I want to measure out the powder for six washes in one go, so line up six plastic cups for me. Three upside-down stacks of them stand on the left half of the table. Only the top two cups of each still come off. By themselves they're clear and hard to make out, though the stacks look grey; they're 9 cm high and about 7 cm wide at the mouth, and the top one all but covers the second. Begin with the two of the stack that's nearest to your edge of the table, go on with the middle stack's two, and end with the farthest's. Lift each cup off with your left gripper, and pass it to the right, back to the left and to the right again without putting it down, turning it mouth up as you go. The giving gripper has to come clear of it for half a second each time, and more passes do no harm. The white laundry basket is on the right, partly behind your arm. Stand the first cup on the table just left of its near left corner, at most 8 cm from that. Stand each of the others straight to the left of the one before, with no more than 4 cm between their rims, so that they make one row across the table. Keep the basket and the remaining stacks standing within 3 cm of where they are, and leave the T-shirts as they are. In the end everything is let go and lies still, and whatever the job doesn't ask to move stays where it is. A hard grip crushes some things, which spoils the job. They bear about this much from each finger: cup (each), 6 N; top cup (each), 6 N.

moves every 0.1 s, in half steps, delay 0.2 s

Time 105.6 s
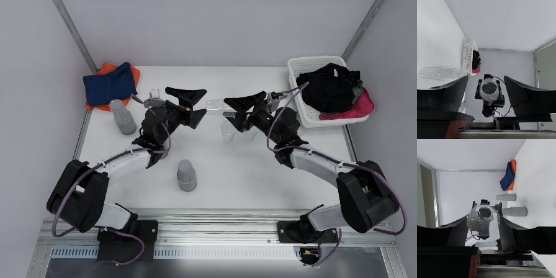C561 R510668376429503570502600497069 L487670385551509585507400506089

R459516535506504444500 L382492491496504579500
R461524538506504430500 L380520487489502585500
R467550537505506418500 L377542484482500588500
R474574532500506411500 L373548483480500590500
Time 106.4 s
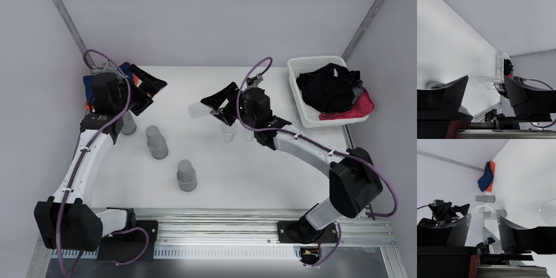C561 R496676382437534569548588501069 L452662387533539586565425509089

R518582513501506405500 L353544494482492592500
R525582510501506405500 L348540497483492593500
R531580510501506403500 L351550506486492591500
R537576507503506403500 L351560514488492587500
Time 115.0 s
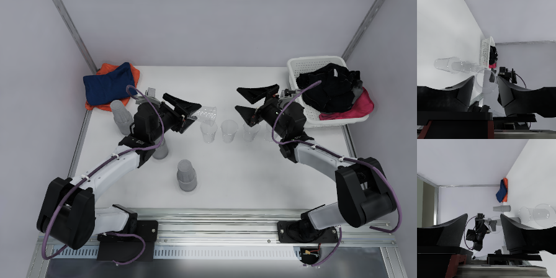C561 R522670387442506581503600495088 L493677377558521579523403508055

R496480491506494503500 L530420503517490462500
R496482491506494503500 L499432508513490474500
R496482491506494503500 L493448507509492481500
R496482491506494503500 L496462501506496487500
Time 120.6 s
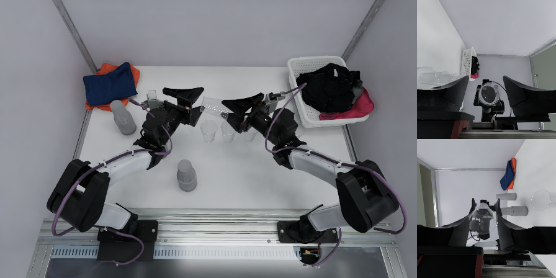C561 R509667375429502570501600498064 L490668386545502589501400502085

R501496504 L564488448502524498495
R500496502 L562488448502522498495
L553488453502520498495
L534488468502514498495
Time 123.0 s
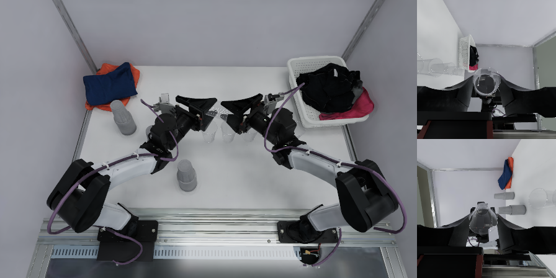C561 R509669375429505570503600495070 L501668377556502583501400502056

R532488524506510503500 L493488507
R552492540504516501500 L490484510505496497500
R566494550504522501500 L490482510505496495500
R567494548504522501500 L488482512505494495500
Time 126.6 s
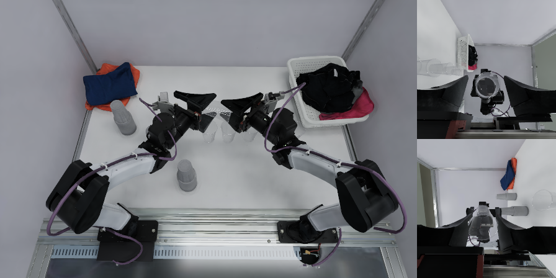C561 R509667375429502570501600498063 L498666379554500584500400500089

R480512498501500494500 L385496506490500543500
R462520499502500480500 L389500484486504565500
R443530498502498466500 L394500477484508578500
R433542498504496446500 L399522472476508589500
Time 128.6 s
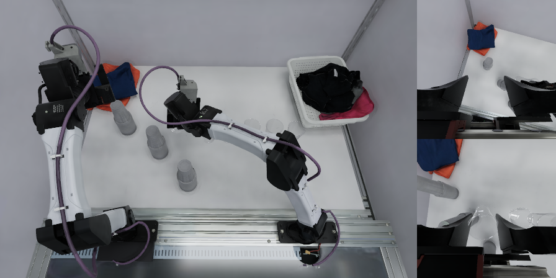C561 R469701384477566571597513519063 L410651373482555582597498523089

R533554506497504473500 L502522502489502502500
R526520501499504486500 L502520502490502500500
R520506500499504494500 L502520502490502500500
R520508500499504494500 L504520503490502500500
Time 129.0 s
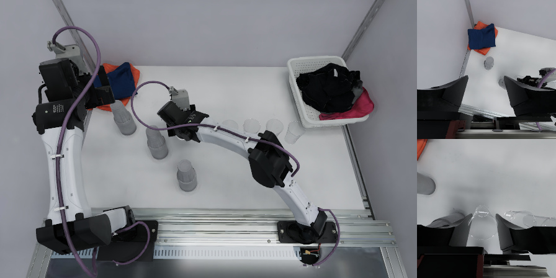C561 R471712385485570570598500520063 L410651373482555582598499522089

R520508500499504494500 L502520502490502500500
R521508498497504493500 L502520502490502500500
R523510498497504493500 L504520503490502500500
R523510498497504493500 L504520503490502500500
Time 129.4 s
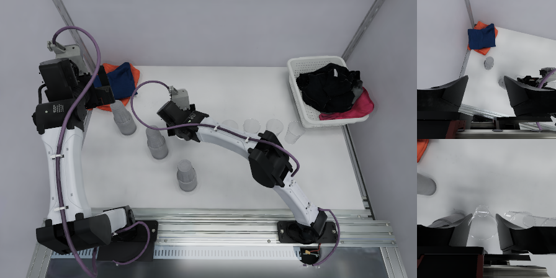C561 R471712385485570570598501520063 L410651373482555582598499522089

R523510496497504493500 L504520503490502500500
R523510496497504493500 L504520503490502500500
R523510496497504493500 L504520503490502500500
R523510496497504491500 L502518502490502500500
R523510496497504491500 L502514500492502499500
R523510496497504491500 L500504500
R523510496497504491500
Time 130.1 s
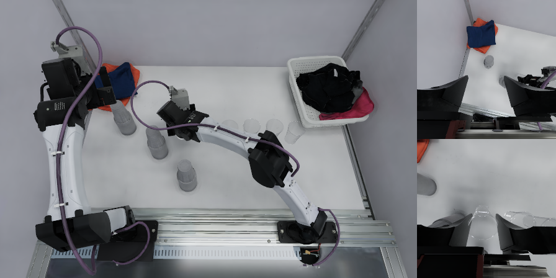C561 R471712385485570570598501520063 L410654374483559579598500521089

R523510496497504493500
R523510496497504493500
R519506497497504493500
R513498498
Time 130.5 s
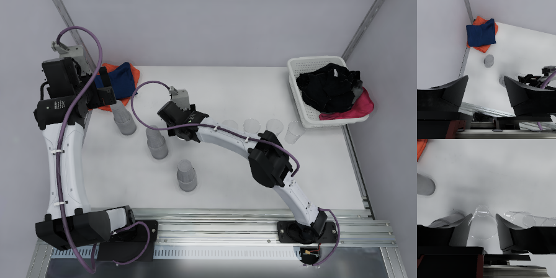C561 R472714385486570570598499520063 L410654374483559579598500521089

R509494497
R506492499
R506492499
R506492499
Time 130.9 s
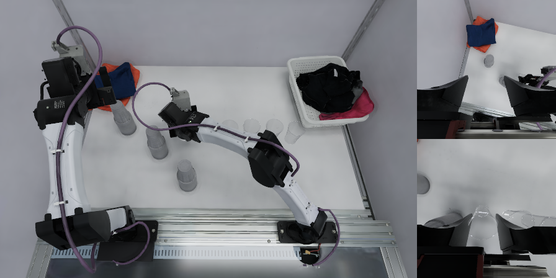C561 R473714385488571569598498520063 L410653374483559579598500521089

R504492499
R504492501
R504492501
R506492499
R504492501
R504492501
R507500505496502497500
R511508508493502495500
R512522512488502490500
R508536514482502487500
R505556505477500484500
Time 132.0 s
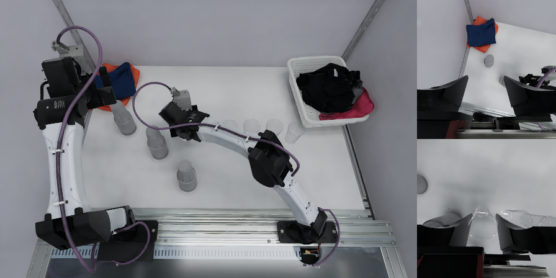C561 R474713386489572569598497518063 L410653374483559579598500521089

R508572491473500481500
R511562482477498484500
R507542481482498489500
R507528481485498493514
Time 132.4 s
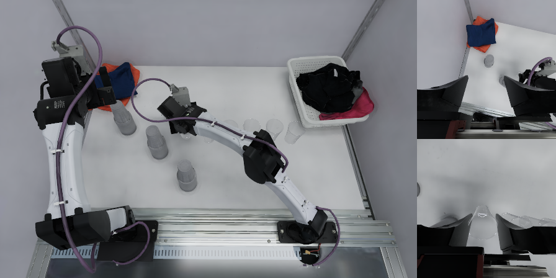C561 R474719389494576564598493518063 L410653374483559579598500521089

R505526485487498496513
R500526486491498496510
R498522489492500499500
R499508486492500499500
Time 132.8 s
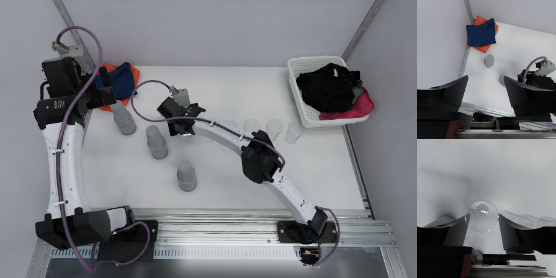C561 R475719388496578562598491518076 L410653374483559579598500521089

R498496479492500499500
R499470469494500499500
R499444461
R513412450499506504500
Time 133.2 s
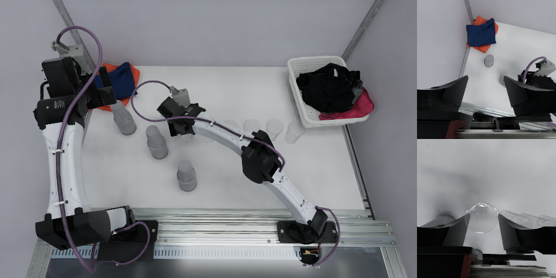C561 R476719387497579561598490518076 L410653374483559579598500521089

R523374439504510509500
R556352439510512512513
R587348444514516513513
R617368458516518511510
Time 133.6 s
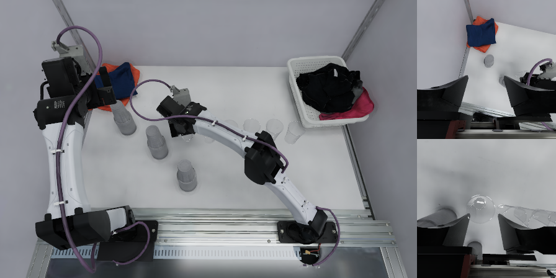C561 R479709381498580561598490517079 L410653374483559579598500521089

R624390475518520513500
R626412486516520513500
R629420495516520511500
R617426494514518511500
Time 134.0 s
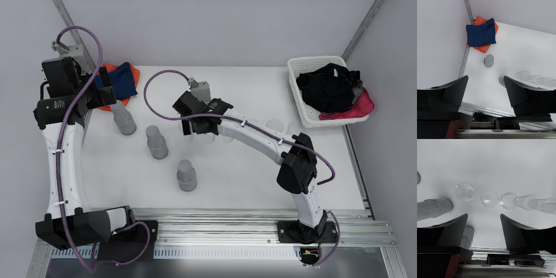C561 R498690373499576565599493510089 L410653374483559579598500521089

R607428491515514509500
R566450494509508506500
R535474498506504503500
R508496499
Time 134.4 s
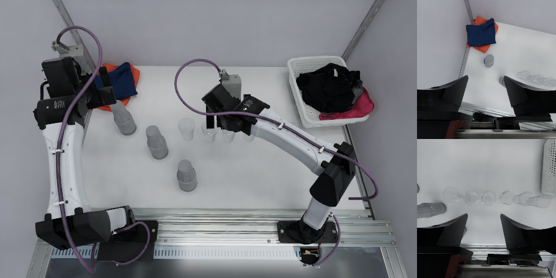C561 R516679372500571570600499501089 L410653374483559579598500521089

R500510500
R500510498
R500510498
R500510498
R498510498
R498510500
R500508500
R500506500
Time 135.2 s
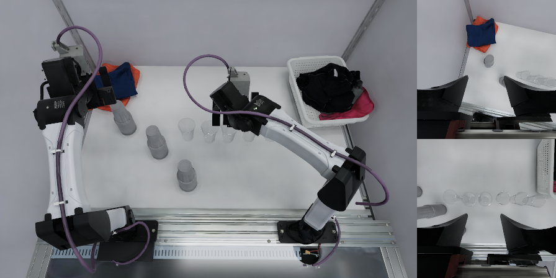C561 R517678373500571571600499500089 L410653374483559579598500521089

R500506500
R498506500
R498506500
R498506500
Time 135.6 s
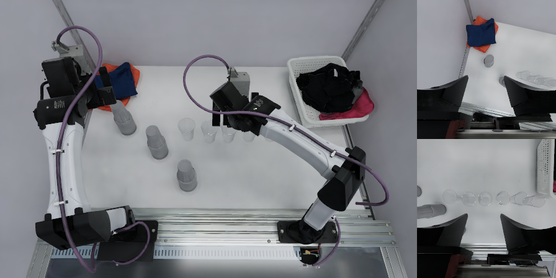C561 R517678372500571571600499500089 L410653374483559579598500521089

R500506500
R500506502
R500506502
R498506500
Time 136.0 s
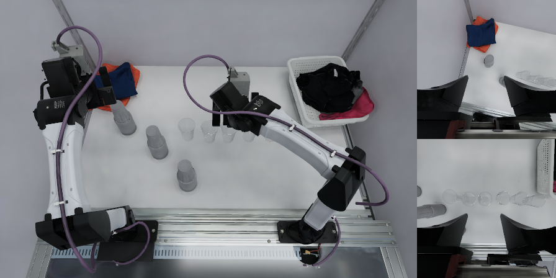C561 R517678372500571571600499500089 L410653374483559579598500521089

R498506500
R498506500
R500506500
R498506500
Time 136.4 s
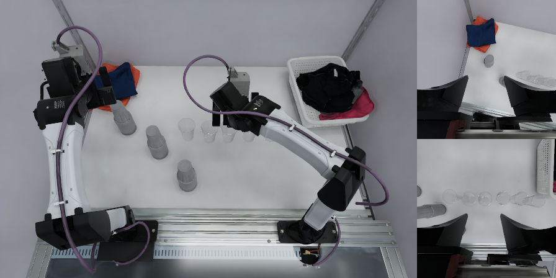C561 R517678372500571571600499500089 L410653374483559579598500521089

R500506500
R500504500
R500504502
R498504500
R498504500
R498504500
R500504500
done
